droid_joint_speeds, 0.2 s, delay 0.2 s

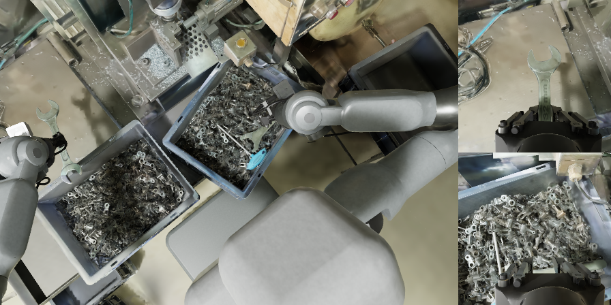R joints -16 -7 -26 143 142 -29 61, 322 -286 191, 37 3 -93, -2 -100 -4, 34. L joints 129 47 -83 -86 -131 41 -28, 626 223 211, 43 -9 -90, -24 -97 -2, 21. Camera 127 -5 1252, 15 -12 -98, -63 -78 0

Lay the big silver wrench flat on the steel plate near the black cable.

[0.39, 0.64, -0.49, 0.02, -0.36, -0.44, 0.10, 0.61, 0.23, 0.66, 0.79, 1.17, -0.48, -0.05, 0.72, 1.00]
